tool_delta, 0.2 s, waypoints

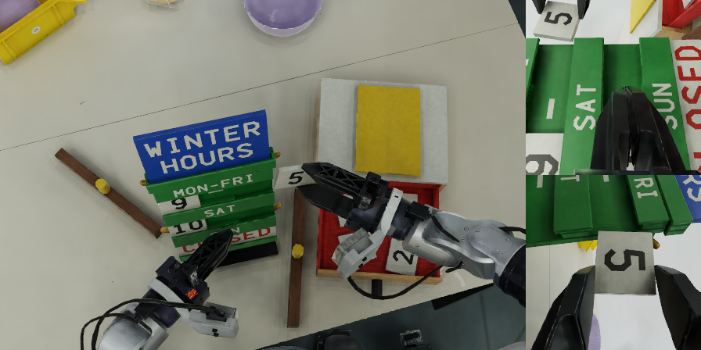R 55 731 236, -91 1 41, 9 -97 22, 42. L -48 790 177, 64 13 75, 2 98 -19, 0. Camera 939, 0 95 31, 100 0 0

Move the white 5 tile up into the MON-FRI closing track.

R500493506501500500458 L500500501500500500500
